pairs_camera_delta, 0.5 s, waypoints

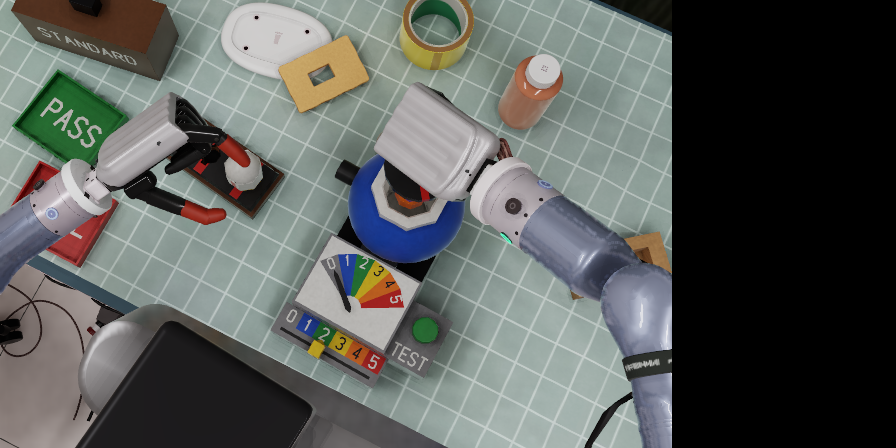R 89 -65 843, -3 14 99, -81 -58 6, 25, tips -12 74 144, -28 113 143, -27 76 81, -46 83 80, -63 89 75. L -110 -40 827, 87 49 -6, 43 -81 -40, 53, tips 14 57 146, 28 125 143, 26 80 79, 43 81 74, 61 89 69. Camera 1109, 0 -22 -98

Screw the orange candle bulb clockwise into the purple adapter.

R: position x=+0 y=+13 z=+59 rotation rx=+0.2 ry=-0.1 rz=+0.3 grip=-25 thumb thumb_x=+0 thumb_y=-1 thumb_z=+0 index index_x=+0 index_y=-1 index_z=+0 | L: position x=+0 y=+0 z=+0 rotation rx=-0.1 ry=+0.0 rz=+0.0 grip=+6 thumb thumb_x=+0 thumb_y=+0 thumb_z=+0 index index_x=+0 index_y=+0 index_z=+0
